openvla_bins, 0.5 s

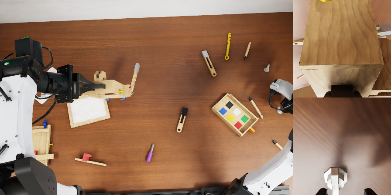R 521 37 914, 1 35 94, 67 -69 26, 27. L -170 -32 732, 66 5 75, -3 -99 10, 14. Camera 896, 0 -37 -93

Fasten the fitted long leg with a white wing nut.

128 128 128 128 128 128 70 128 128 128 128 128 128 0
